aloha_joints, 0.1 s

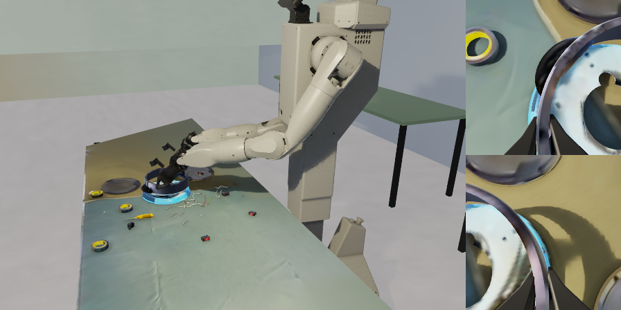R joints -4 -7 -2 83 -31 -44 -31, 621 -342 89, 56 -25 -79, -41 -91 0, 11. L joints 31 -5 -43 -49 25 35 -8, 699 -157 81, 56 -31 -76, -48 -88 1, 11. Torso joints -100. Base. Camera 794 1674 898, -23 -91 -34, -97 24 0
[0.537, -0.079, -0.750, -0.853, 0.431, 0.614, -0.146, 0.13, -0.073, -0.128, -0.027, 1.442, -0.540, -0.776, -0.536, 0.12, -0.100, 0.000, 0.000, 0.000]

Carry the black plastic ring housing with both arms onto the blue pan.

[0.539, -0.079, -0.754, -0.849, 0.432, 0.614, -0.144, 0.00, -0.068, -0.125, -0.027, 1.444, -0.541, -0.774, -0.537, 0.00, -0.100, 0.000, 0.000, 0.000]
